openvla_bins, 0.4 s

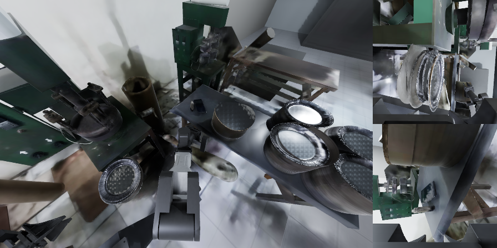R 27 22 682, 46 -44 77, -6 85 52, 29. L -553 440 475, 37 -54 76, 18 -76 -63, 51. Camera 674, 0 -57 -82

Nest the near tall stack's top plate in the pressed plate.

163 126 104 135 145 149 105 128 128 128 128 128 128 173
